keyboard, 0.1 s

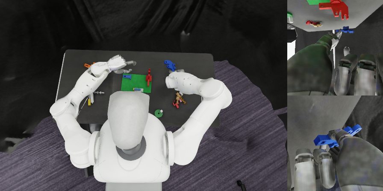R 228 1150 539, -39 78 48, -92 -37 -14, 16, tips -36 -86 194, -35 -110 193, -17 -77 100, 3 -78 93, 23 -84 83. L -62 1050 523, 69 70 17, 49 -63 61, 29, tips -45 76 198, -43 114 198, -20 75 101, 1 77 96, 18 80 85. Camera 1240, 1 95 30, 100 -1 0

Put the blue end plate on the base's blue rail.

R> a5 r2 s1 j1 x16 L> a1 r1 i1 j1 x1
